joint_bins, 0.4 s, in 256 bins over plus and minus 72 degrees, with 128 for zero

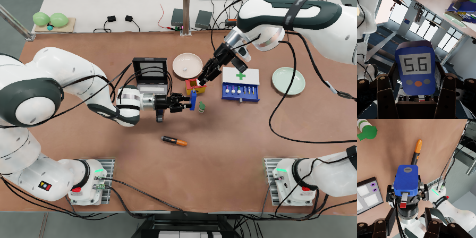R joints 19 14 15 -111 52 110 108, 389 -54 298, -47 63 -62, -82 -4 57, 50. L joints -25 26 -13 -136 -124 105 -42, 332 -6 197, -2 -100 0, 87 -1 -50, 56. Camera -11 32 940, 33 2 -95, -1 -100 -3

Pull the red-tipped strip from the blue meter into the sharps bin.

128 128 128 128 128 128 128 143 128 128 128 128 128 128 128 40
